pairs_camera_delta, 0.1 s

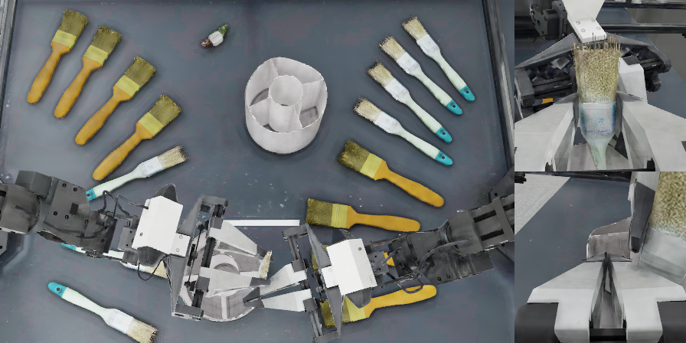R -7 169 690, -96 29 5, -26 -93 27, 0. L -1 124 668, 97 23 8, -19 90 -39, 25. Camera 822, 0 -28 -96

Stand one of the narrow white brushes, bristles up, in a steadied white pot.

R: position x=+10 y=+4 z=+27 rotation rx=+1.0 ry=+4.4 rz=-1.1 | L: position x=-3 y=+1 z=+2 rotation rx=+0.2 ry=-0.4 rz=+0.7 grip=-25
